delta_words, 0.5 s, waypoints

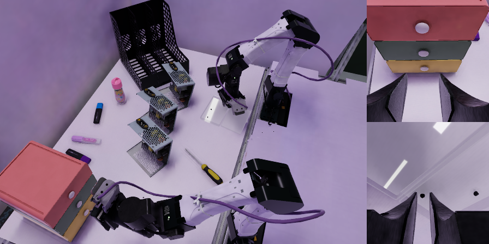R 187 923 795, 5 98 -17, -95 -1 -31, 15. L -239 741 275, -89 18 41, 42 0 91, 38. Camera 942, 0 80 60, 100 0 0

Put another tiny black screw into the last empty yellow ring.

R down 2 tipaway 1 tipright 1 close 5 L right 0 tipaway 0 close 1
